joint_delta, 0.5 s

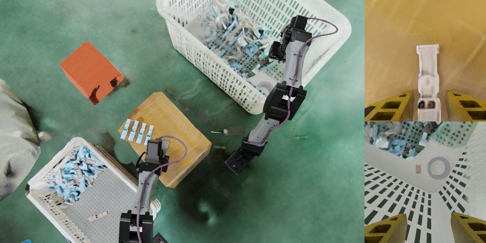R joints -63 108 101 -69 -1 -3, 185 -674 451, 12 -21 -97, -87 -50 0, 41. L joints -50 113 70 -29 3 11, 259 -17 297, 15 -28 -95, -88 -48 0, 30. Camera 82 20 1506, 18 -18 -97, -71 -70 0

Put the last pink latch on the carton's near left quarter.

R500500500500500500501 L545387461427506513499
